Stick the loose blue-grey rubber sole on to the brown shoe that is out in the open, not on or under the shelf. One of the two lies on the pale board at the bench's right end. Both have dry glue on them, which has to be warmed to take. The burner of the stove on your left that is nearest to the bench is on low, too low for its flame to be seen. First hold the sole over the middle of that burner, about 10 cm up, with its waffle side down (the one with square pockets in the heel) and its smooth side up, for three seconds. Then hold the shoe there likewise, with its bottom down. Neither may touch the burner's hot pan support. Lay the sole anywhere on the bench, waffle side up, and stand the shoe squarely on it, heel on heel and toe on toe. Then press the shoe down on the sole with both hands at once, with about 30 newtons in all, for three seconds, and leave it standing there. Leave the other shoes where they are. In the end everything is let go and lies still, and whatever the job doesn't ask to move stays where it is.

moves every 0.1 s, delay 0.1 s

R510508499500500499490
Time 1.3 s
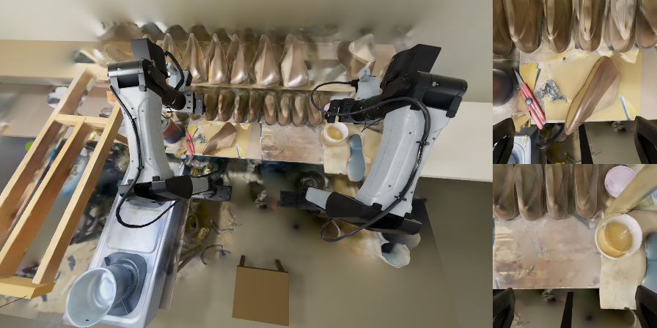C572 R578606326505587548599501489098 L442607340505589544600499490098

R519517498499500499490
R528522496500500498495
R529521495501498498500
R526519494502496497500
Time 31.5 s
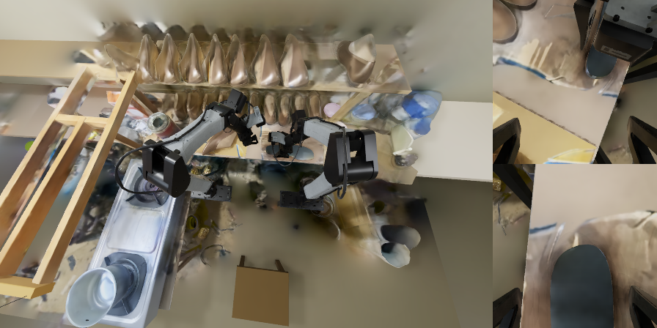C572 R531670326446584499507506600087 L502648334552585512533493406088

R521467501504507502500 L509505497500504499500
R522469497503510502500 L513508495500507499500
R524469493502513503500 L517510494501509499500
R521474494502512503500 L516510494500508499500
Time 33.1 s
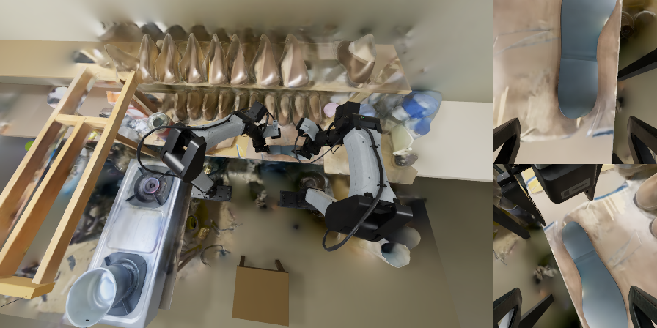C572 R550637317447580528550503586087 L520661328555584499504496400088

R506492499500506501500 L510499499501505498500
R506492499500506501500 L510499498500505498500
R506492499500506501500 L510499499500505498500
R506494499499505501500 L510497501501504497500
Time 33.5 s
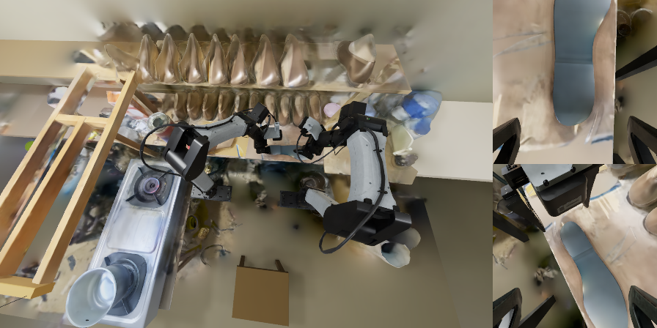C572 R551635316448580531555503584087 L522663327554584497500496400088

R504496500499503501500 L509494502501503497500
R504499501 L508492503501502497500
R503500501 L507492503501502497500
R503500501 L507492503501502497500
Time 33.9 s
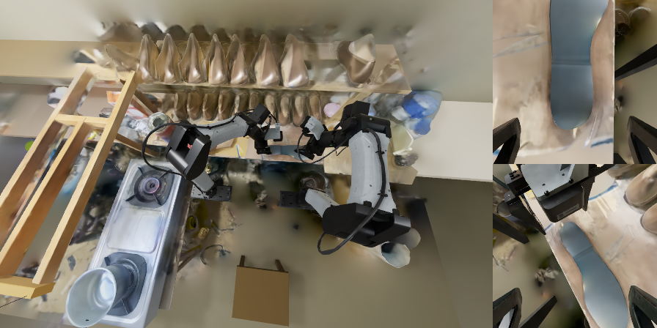C572 R551634315448579532556504583087 L522663327554584496499496400088

R503500501 L507492503501502497500
R502501501 L506492503501501497500
R501501501 L505493503
R501502501 L503496502
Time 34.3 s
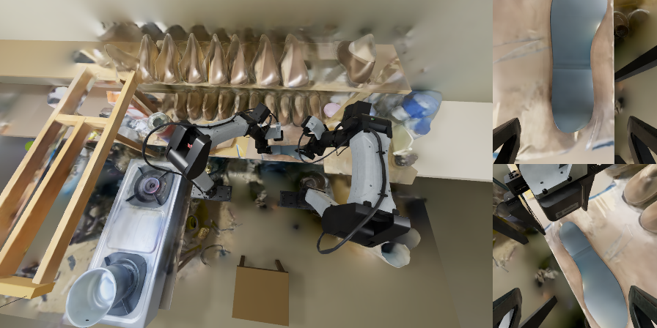C572 R552634315448579532557504582087 L523662327556583496498497400088

L502497502
hold
hold
hold
